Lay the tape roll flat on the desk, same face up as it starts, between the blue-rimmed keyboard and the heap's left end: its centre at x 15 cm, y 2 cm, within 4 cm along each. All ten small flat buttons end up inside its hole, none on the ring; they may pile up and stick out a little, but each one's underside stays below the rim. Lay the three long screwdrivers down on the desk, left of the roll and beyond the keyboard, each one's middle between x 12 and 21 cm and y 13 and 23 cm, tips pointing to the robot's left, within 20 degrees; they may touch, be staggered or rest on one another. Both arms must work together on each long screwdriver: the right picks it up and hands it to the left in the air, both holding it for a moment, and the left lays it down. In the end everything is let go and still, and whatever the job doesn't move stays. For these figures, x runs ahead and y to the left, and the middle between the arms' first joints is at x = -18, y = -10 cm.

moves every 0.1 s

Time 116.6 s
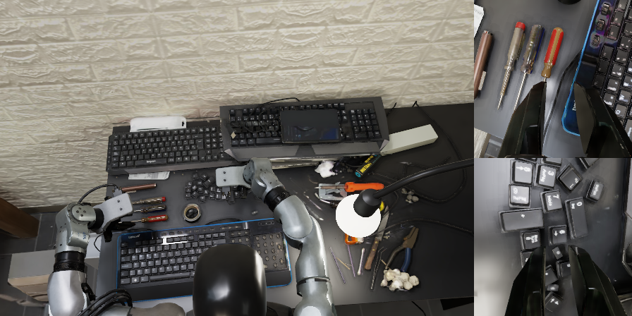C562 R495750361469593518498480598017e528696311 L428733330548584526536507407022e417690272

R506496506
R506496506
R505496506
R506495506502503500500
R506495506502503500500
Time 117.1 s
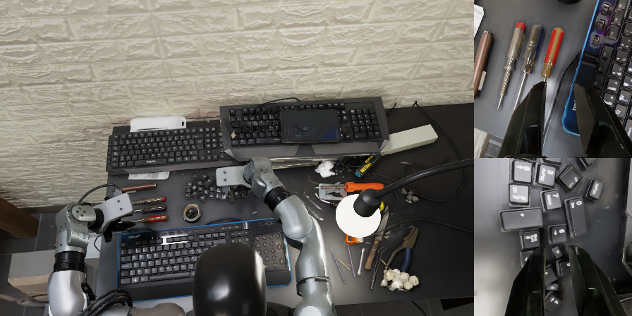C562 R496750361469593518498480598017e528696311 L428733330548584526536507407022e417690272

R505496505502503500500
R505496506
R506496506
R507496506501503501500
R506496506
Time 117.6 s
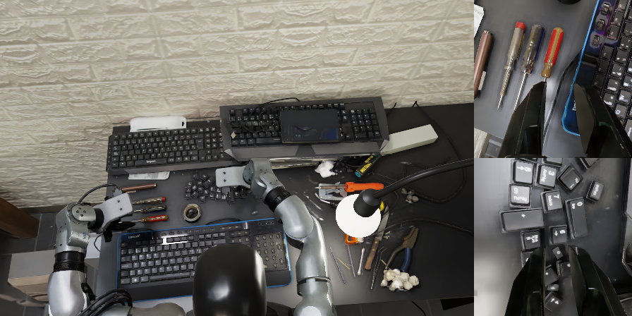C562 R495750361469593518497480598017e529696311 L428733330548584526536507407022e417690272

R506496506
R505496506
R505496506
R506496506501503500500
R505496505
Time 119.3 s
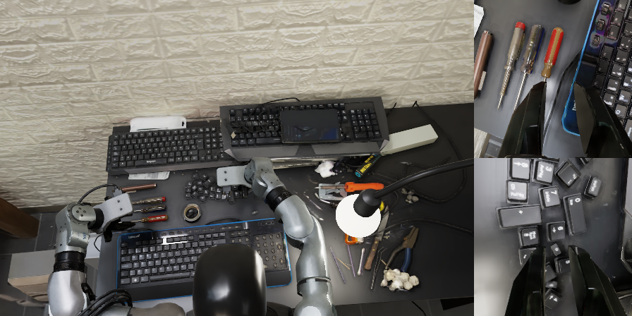C562 R496750362469593519498480598017e529696311 L428733330548584526536507407022e417690272

R503496504
R503496504
R503496504
R503496504
R503496504
R503496504
R503496504
R503496505
R503496504
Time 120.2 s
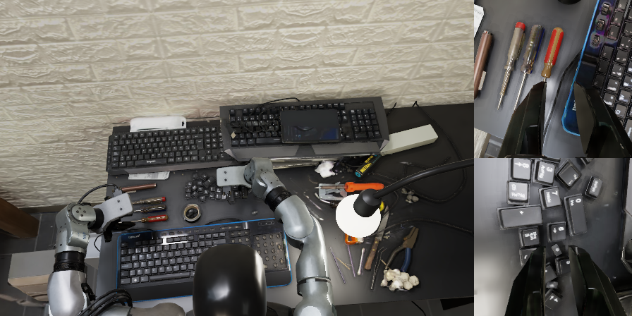C562 R496750361469593519498480598017e529696311 L428733330548584526536507407022e417690272

R503496505
R503496504
R503496504
R503496504
R503496505
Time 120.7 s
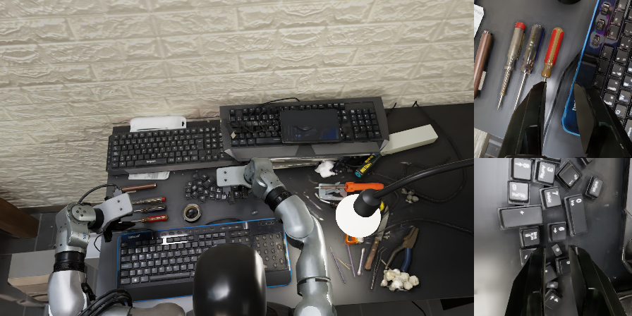C562 R496750361469593518498480598017e529696311 L428733330548584526536507407022e417690272

R503496505
R503496505
R503496505
R503496505
R503496504
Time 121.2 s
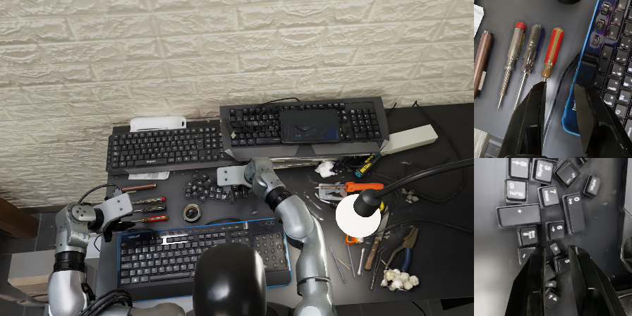C562 R496750362469593519498480598017e529696311 L428733330548584526536507407022e417690272

R502496504
R502496503
R503496504
R503496504
R503496505
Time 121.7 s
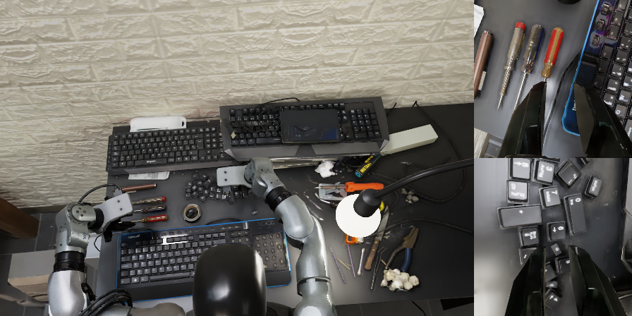C562 R496750361469593519498480598017e529696311 L428733330548584526536507407022e417690272

R503496504
R503496504
R503496504
R503496505
R503496505
R503496505
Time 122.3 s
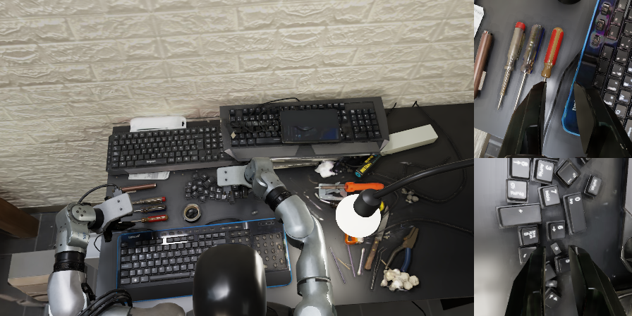C562 R496750362469593519498480598017e529696311 L428733330548584526536507407022e417690272

R502496504
R502496504
R502497504
R502496504
R502496504
R502496504
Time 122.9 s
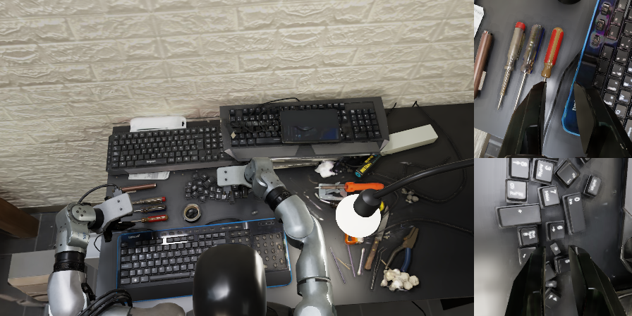C562 R496750362469593519498480598017e529696311 L428733330548584526536507407022e417690272

R502496504
R502496504
R502496504
R502496504
R502496504
R502496504
R502497503
R501498502
R501498501
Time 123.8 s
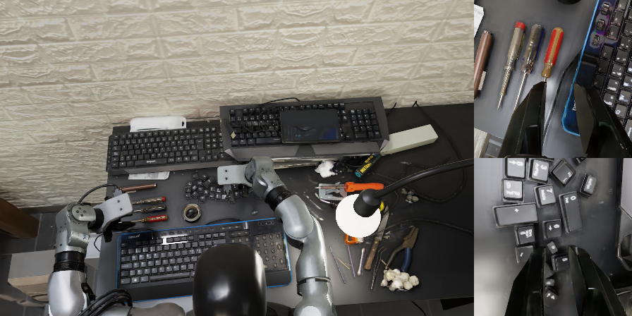C562 R497750362469593520499479598017e529696311 L428733330548584526536507407022e417690272

R501498501
R502503502
R503509502
R503511503
R503511502
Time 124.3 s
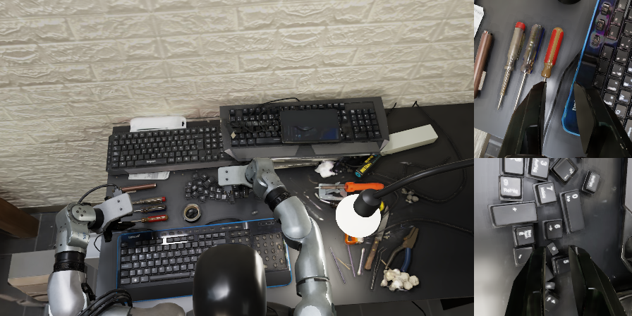C562 R497752363469593520499479598017e528697311 L428733330548584526536507407022e417690272

R502509501
R503510501
R502507501
R502504501
R503502500
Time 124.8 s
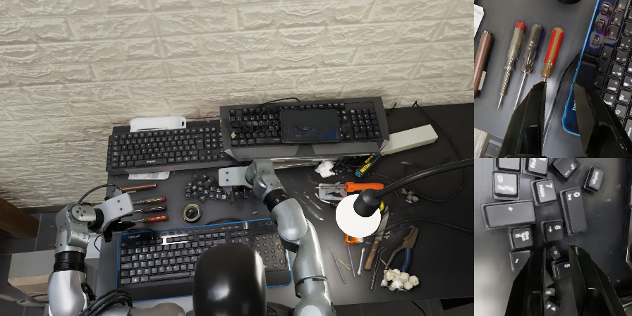C562 R497754363469593520500478598017e526699311 L428733330548584526536507407022e417690272

R502503499
R502503499499501500483
R503503500500501500483
R502502500500501500493
R502502499500500500493
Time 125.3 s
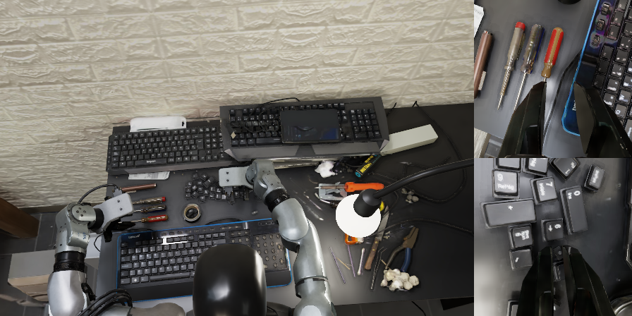C562 R497754363469593521500478598007e526699311 L428733330548584526536507407022e417690272

R501502499499501500493
R501502499
R502502500
R502502499
R502502499
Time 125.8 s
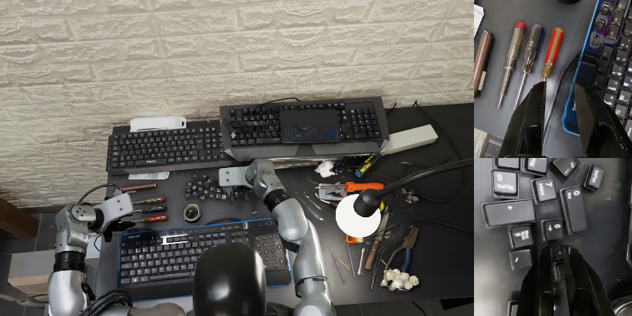C562 R497754363469593520500479598007e526699311 L428733330548584526536507407022e417690272

R501502499
R502502500
R502502500
R501502499
R501502499
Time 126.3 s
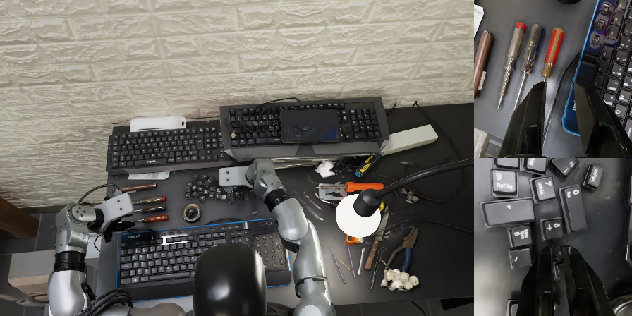C562 R497754363469593521500478598007e526699311 L428733330548584526536507407022e417690272

R501502499
R501502499
R501502499
R501502499
R501502499
R501502499
R501502499
R501502499
R501502499
R501502499
R501502499
R501502499
R501502499
R501502499
R501502499
R501502499
R498491497
R494479495499502501493
R476480485497509505493
R458489476494514510493
R449496468492518512494
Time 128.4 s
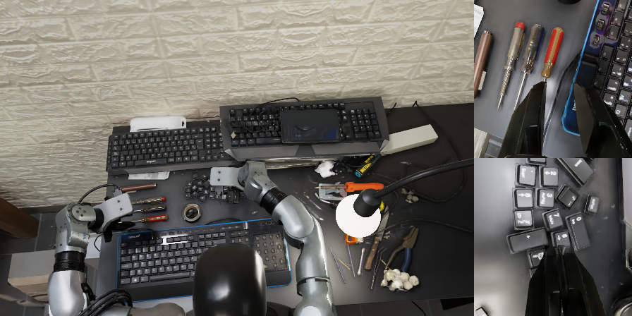C562 R491749360467592521509481598000e528695311 L428733330548584526536507407022e417690272

R447497468492519512500
R447496468492519512500
R448496469492519512500
R500500500500500500500
R500500500500500500500
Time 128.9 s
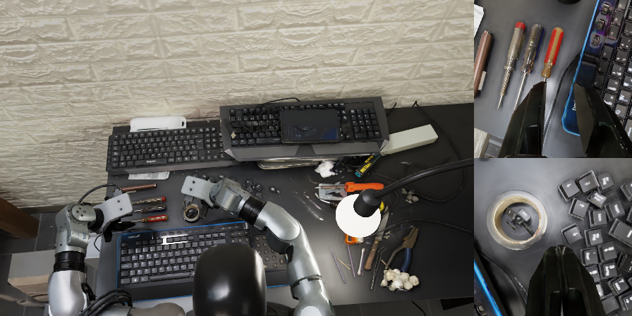C562 R474748350459589522532492594000e520697310 L428733330548584526536507407022e417690272

R507500506503500498500
R488500492
R497498498
R498500499
R498500498
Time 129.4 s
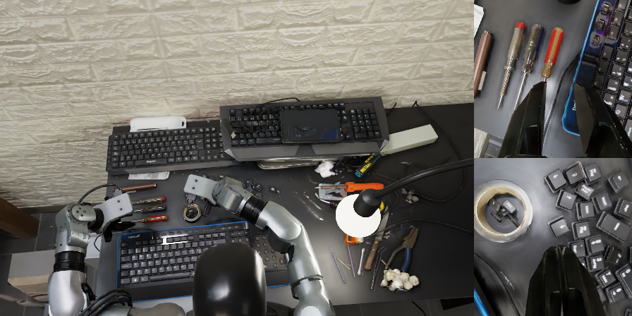C562 R473748350461589524532489594000e521697310 L428733330548584526536507407021e417690272

R498500498
R509498505500501500518
R520496512501502499518
R535495521503502497514
R543495526504502496500
R544495527505503495500
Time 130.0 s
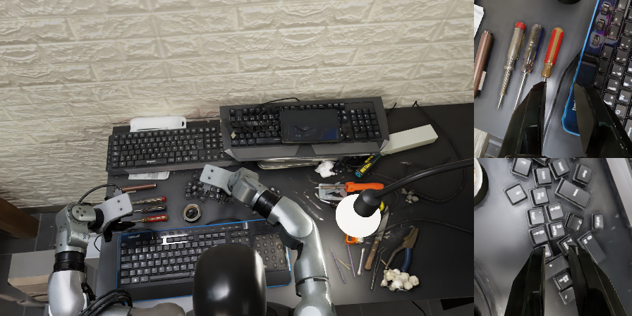C562 R486746358464589528536486592017e527696311 L428733330548584526536507407021e417690272

R540495525505503495500
R532499519504502496500
R526502516503502497500
R514507509
R507511505
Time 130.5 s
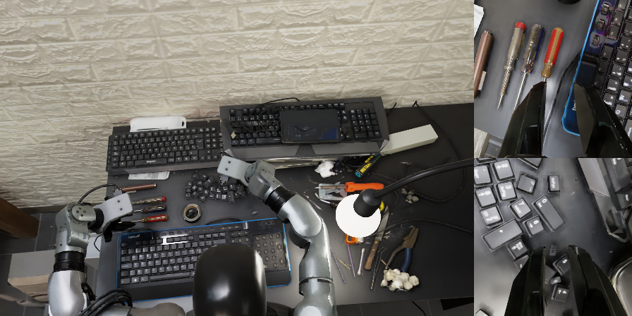C562 R497747364469589532538481590017e532695312 L428733330548584526536507407021e417690272

R503509502
R501504501
R501501502
hold
R502501501
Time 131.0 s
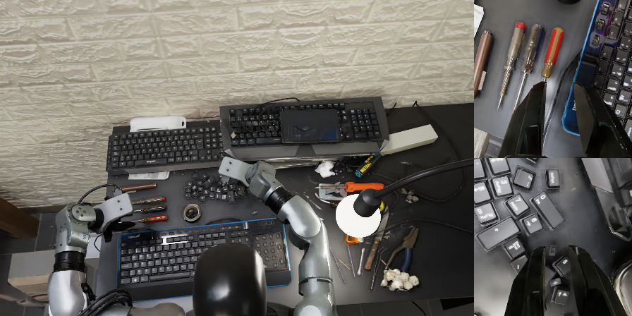C562 R497749364469589532538481590017e531696311 L428733330548584526536507407021e417690272

hold
hold
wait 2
R502508502
R502515502501500499500
R502517502
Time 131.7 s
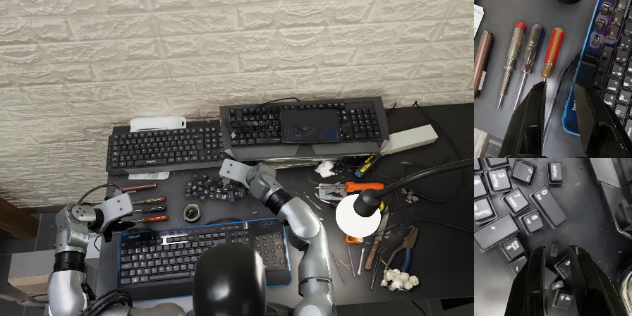C562 R498752364469590532538480590017e531698311 L428733330548584526536507407021e417690272

R501515502
R500508501
R499503501
R500502500
R500502500
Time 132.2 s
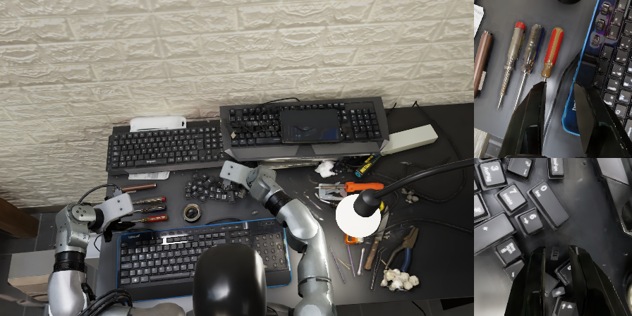C562 R498754365469589533538479590017e530700311 L428733330548584526536507407021e417690272

R500502499500499500483
R500502499500499500483
R499501499500499500493
hold
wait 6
R497490498
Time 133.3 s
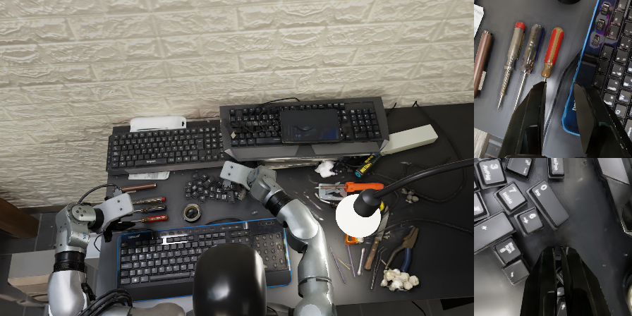C562 R498754365469589534537479590004e530700311 L428733330548584526536507407021e417690272

R495478496499501500496
R477479485497502504496
R460486475495504508496
R447492467493504510496
R444493465492505511496
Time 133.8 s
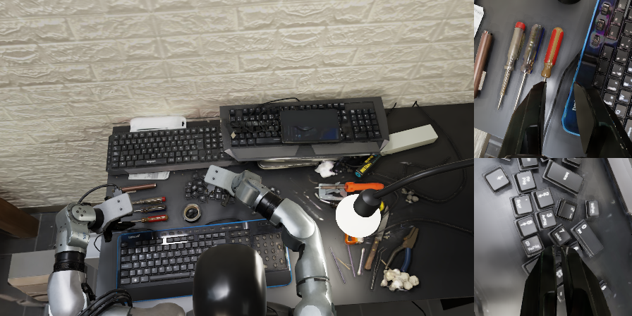C562 R485750356466589530541485590004e527698311 L428733330548584526536507407021e417690272

R446493466493505511496
R447492467493505511496
R454494471493504509496
R460495474493504508496
R473495483496504506496
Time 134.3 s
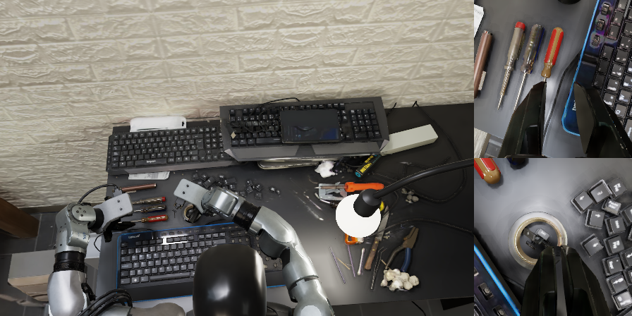C562 R465749344457587525547498588004e517700308 L428733330548584526536507407021e417690272

R479495488497503505496
R488496494498502504496
R494497496498501502496
R497496499
R498497499
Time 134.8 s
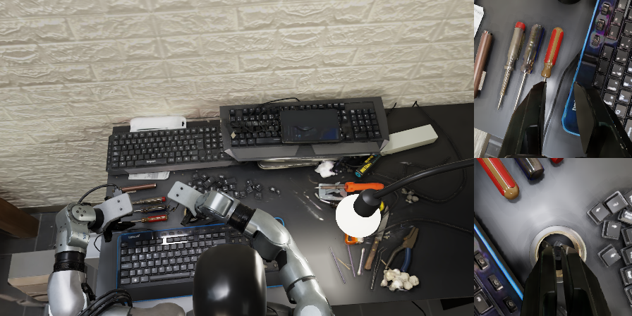C562 R461748342456586525549500587004e514700307 L428733330548584526536507407021e417690272

R497497498
R497497498
R497497498
R497497498
R497497498
R497497498
R497497498
R497497498
R497497498
R497497498
R497497498
R497497498
R497498498
R498498499
R498498499
R498498499
R498497499
R498498499
R498498499
R498498499
R498498499
R498498499e495512495
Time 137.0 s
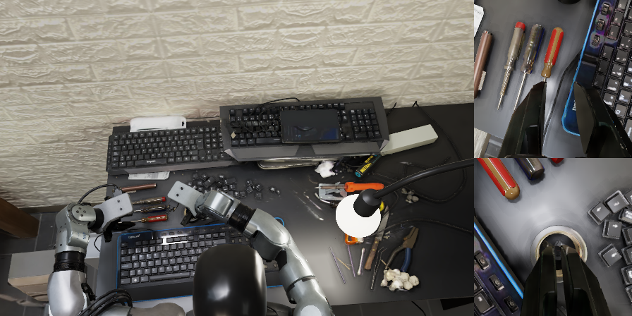C562 R461748341455586523548502587004e513701307 L428733330548584526536507407021e417690272

R498498499e487522488
R502497504e481526481
R506494511503503499496e481519481
R507495512504504499496
R508497510504503498496
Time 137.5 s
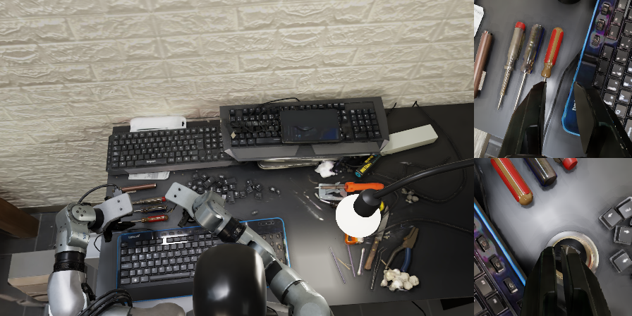C562 R460748340453586522548504587004e507708301 L428733330548584526536507407021e417690272

R505500506
hold
hold
hold
hold
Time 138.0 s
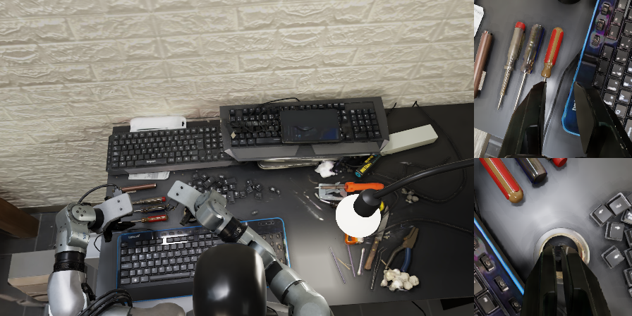C562 R461748341454586523549503587004e507709301 L428733330548584526536507407021e417690272

hold
hold
hold
R503503499
R505506498
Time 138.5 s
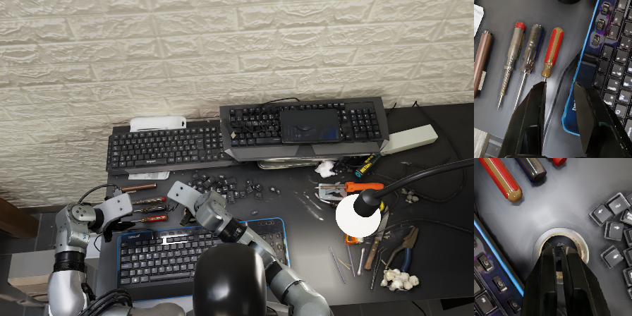C562 R461748341454586524549502587004e507709300 L428733330548584526536507407021e417690272

R506508497
R508508499
R506505500500501500514
R504502500500500500507
R502501500
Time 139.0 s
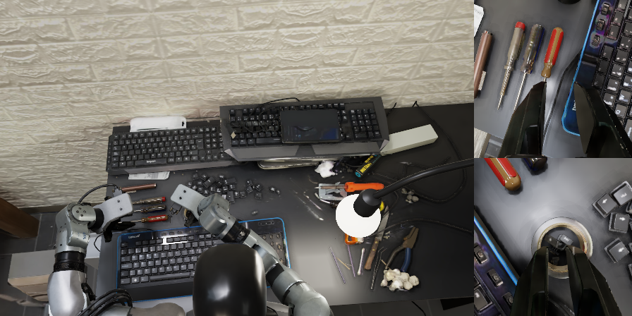C562 R462750340454586524548502587013e509712300 L428733330548584526536507407021e417690272

R502501500
hold
R501501500
hold
R502492500
R501482500
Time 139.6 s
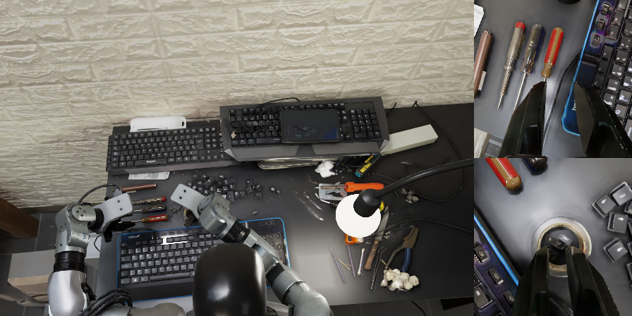C562 R463749341454586524548501588012e511712301 L428733330548584526536507407021e417690272

R513484501499496501507
R524492500499492502507
R537499499499486503505
R540499495499480504500
R543497496499477504500
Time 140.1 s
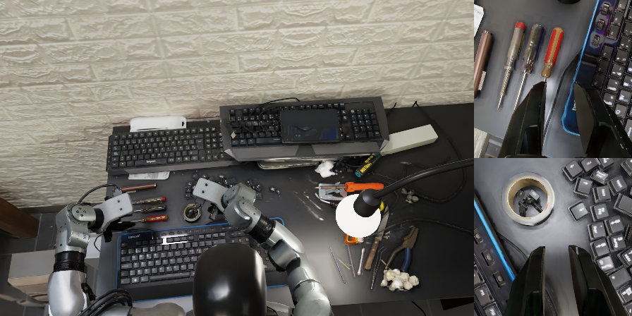C562 R476746343451585520538501592018e524714305 L428733330548584526536507407021e417690272

R542497494499476505500
R542496495499476505500
R544496497499477506500
R540494499500479506500
R538495500499482506500
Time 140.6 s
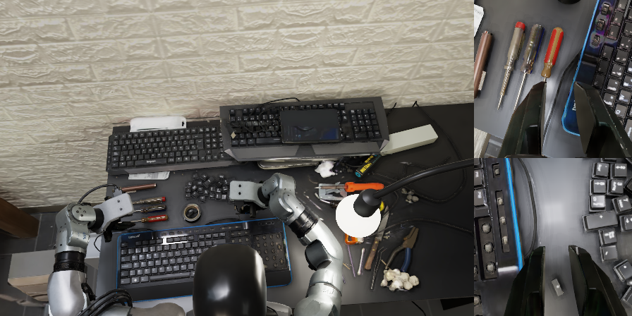C562 R498746342445583500502502600018e545713304 L428733330548584526536507407021e417690272

R530497501499486506500e524488497
R524500501499490505500e519488498
R513506500499494504500
R503509500499498504500
R501505502500501503500
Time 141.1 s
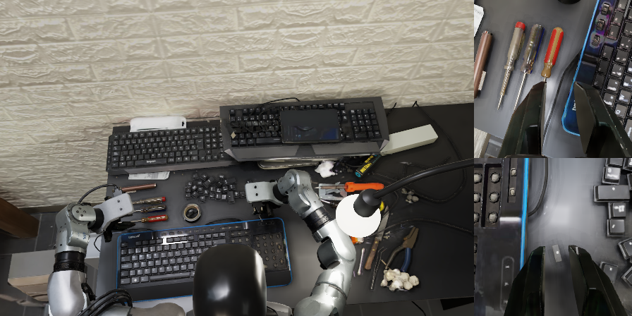C562 R506748342443582492488502599018e551711303 L428733330548584526536507407021e417690272

R501501501499502503500
R501498501499502503500
R501498501499502503500
R501498502499502502500
R501497502499502502500
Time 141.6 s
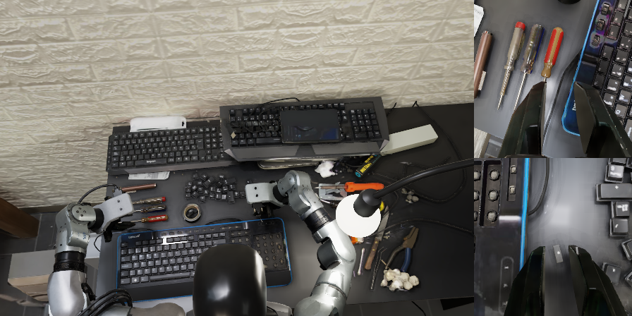C562 R506750342443582491488503599018e551711303 L428733330548584526536507407021e417690272

R501497502499502502500
R500496502500502503500
R500496502500502503500
R500496502500502503500
R500496502500502503500
R500496502500502503500
R500496502500502503500
R500496502500502503500
R500496502
R501497501
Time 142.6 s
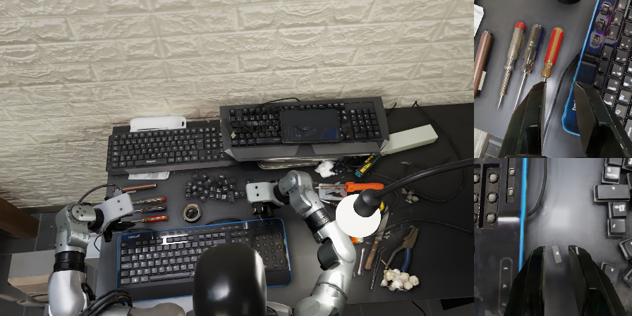C562 R506749342441580492489502599018e551711303 L428733330548584526536507407021e417690272

hold
hold
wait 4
R500504500
R500509500
R500512500
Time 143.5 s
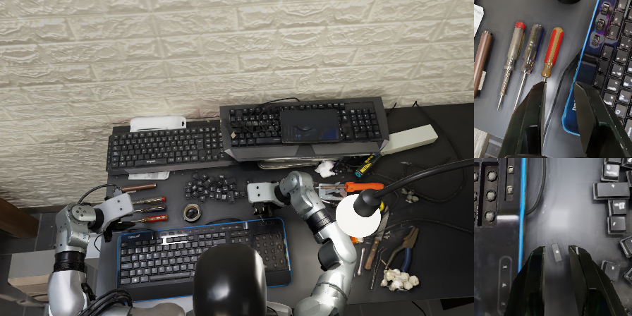C562 R506750342440580492490502600018e551712302 L428733330548584526536507407021e417690272

R499514500
R500513500e499498502
R500513500e499497502
R500509498
R498505499
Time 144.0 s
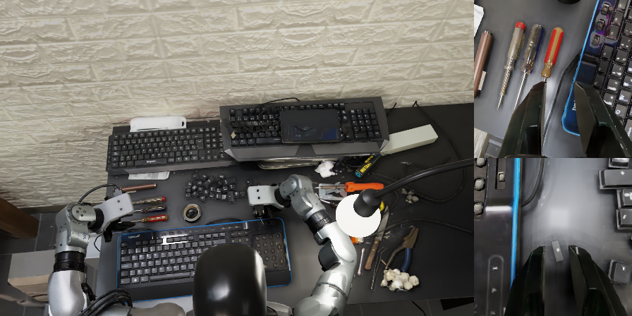C562 R506754342441580493491502600018e551712302 L428733330548584526536507407021e417690272

R498502499
hold
R499501500500499499482
R499501500500499499482
R499501500500499499493
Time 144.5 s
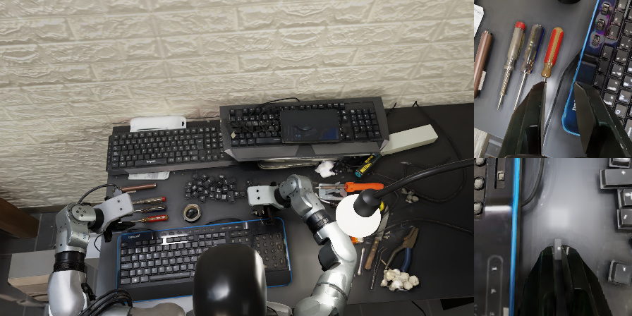C562 R506755342441580493491502600005e551712302 L428733330548584526536507407021e417690272

hold
hold
hold
R498490500500501499496
R496479500
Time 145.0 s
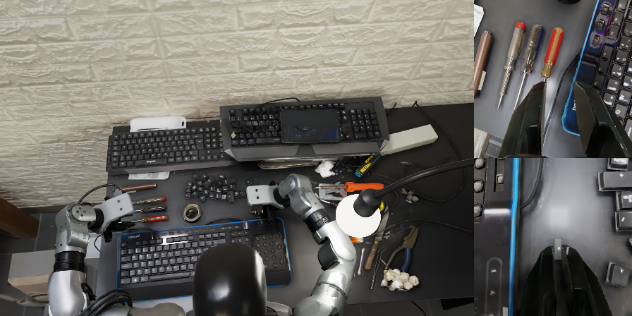C562 R506754342441581493490502600005e551711303 L428733330548584526536507407021e417690272

R478479498500508500496
R462486498499515501496
R450493498499520501496
R449495499500521501496
R450497500500522500496
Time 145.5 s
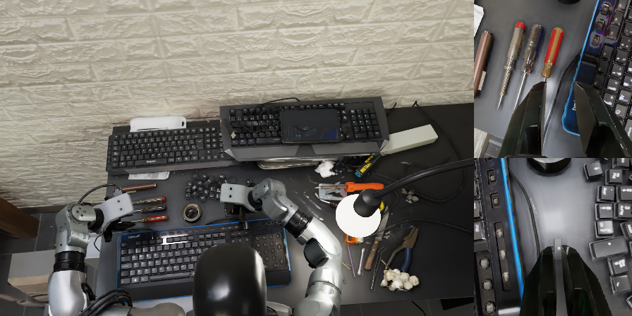C562 R489749341441581503508502600005e543712305 L428733330548584526536507407021e417690272

R452497501500523500496
R455498502500523499496
R459499504500523499496
R468500506500520498496
R474501506500517498496
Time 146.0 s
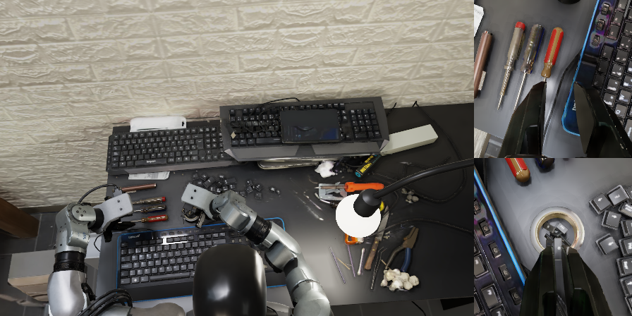C562 R466747340443580519536504593005e522714305 L428733330548584526536507407021e417690272

R483502505500513498496
R487502504501510498496
R495501504501506499496
R499501503501503499496
R501500503
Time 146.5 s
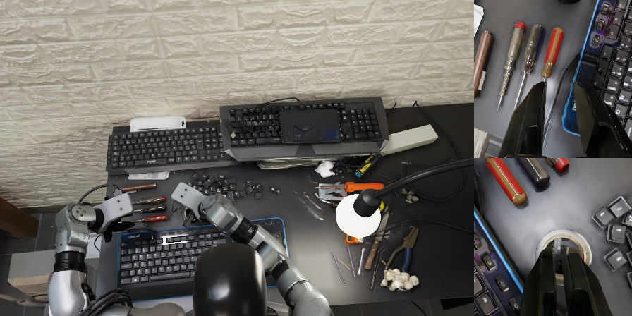C562 R461748341447581525548504587005e513712302 L428733330548584526536507407021e417690272

hold
hold
hold
hold
hold
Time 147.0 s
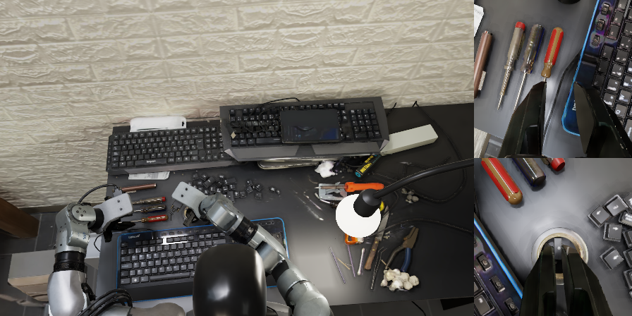C562 R461748342448581526549504587005e513712302 L428733330548584526536507407021e417690272

hold
hold
hold
R499505500
R498512502
R499511502500500500514
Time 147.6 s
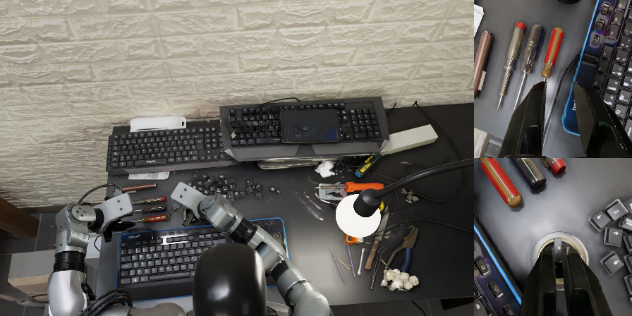C562 R460749342447580527548502588006e513713302 L428733330548584526536507407021e417690272

R501509501499501499511
R502505500499501499508
R502504499
R502503499
R502503499
R502493499
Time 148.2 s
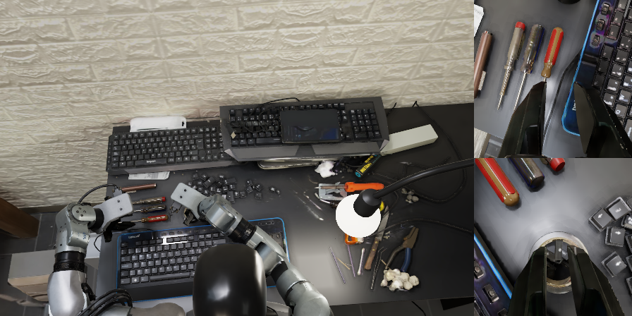C562 R460750342448581527549502587015e513713302 L428733330548584526536507407021e417690272

R502484499
R511486503500495500500
R522495507500490500500
R535502513501483498500
R537503511500478497500
